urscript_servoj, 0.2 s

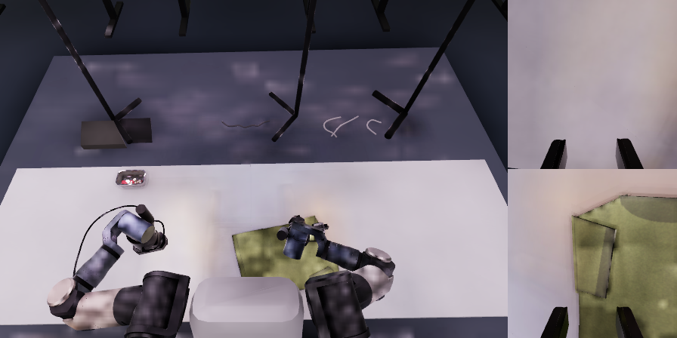R joints -40 -48 51 -115 -10 84 60, 349 -207 81, 47 -18 -87, -88 -20 -44, 37. L joints -8 71 -1 -117 64 85 48, 254 376 139, 0 0 -100, 21 -98 0, 39. Camera -122 -25 1336, 53 1 -85, -1 -100 -1
servoj([-0.7045, -0.8410, 0.8939, -2.0147, -0.1801, 1.4726, 1.0471]) # right
rq_move(46) # right
servoj([-0.1434, 1.2396, -0.0248, -2.0457, 1.1205, 1.4763, 0.8464]) # left
rq_move(36) # left

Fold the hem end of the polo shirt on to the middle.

servoj([-0.7625, -0.8406, 0.9612, -2.1034, -0.2496, 1.5201, 0.8984]) # right
rq_move(39) # right
